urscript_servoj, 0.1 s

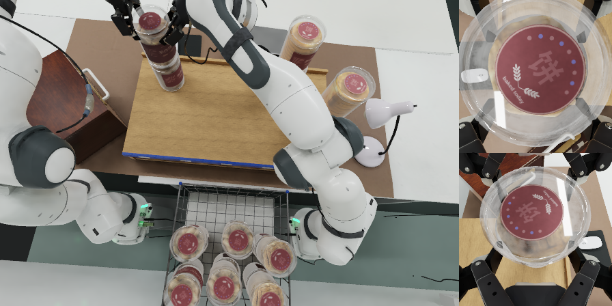R joints 56 35 -29 -54 55 111 -61, 544 226 387, 0 71 -71, 100 0 -1, 87. L joints -52 -2 41 -86 -10 87 81, 544 297 393, 1 -20 -98, -100 -1 0, 87. Camera 2 -1 970, 27 -2 -96, 8 -100 4
servoj([0.9750, 0.6105, -0.5003, -0.9367, 0.9512, 1.9410, -1.0720]) # right
rq_move(1) # right
servoj([-0.9154, -0.0299, 0.7142, -1.5020, -0.1793, 1.5251, 1.4104]) # left
rq_move(2) # left

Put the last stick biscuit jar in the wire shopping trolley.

servoj([1.0325, 0.5431, -0.5115, -1.0219, 0.9283, 1.9633, -1.0554]) # right
rq_move(29) # right
servoj([-0.9350, -0.0885, 0.6859, -1.5272, -0.1524, 1.4905, 1.3651]) # left
rq_move(31) # left
